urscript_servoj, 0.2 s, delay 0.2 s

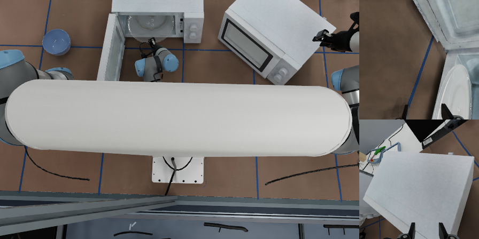R joints 88 -106 126 -56 140 65, 450 -576 381, 46 28 -84, -29 -85 -44, 42. L joints -26 -134 -78 -91 -59 -193, 596 165 43, 64 37 -67, 58 33 74, 56. Camera -167 -12 1445, 24 1 -97, 2 -100 -1
servoj([1.5435, -1.8493, 2.1931, -0.9773, 2.4495, 1.1373]) # right
rq_move(134) # right
servoj([-0.4534, -2.3450, -1.3562, -1.5879, -1.0361, -3.3644]) # left
rq_move(91) # left

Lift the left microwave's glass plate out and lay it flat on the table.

servoj([-0.4576, -2.3372, -1.3902, -1.5627, -1.0404, -3.3602]) # left
rq_move(94) # left
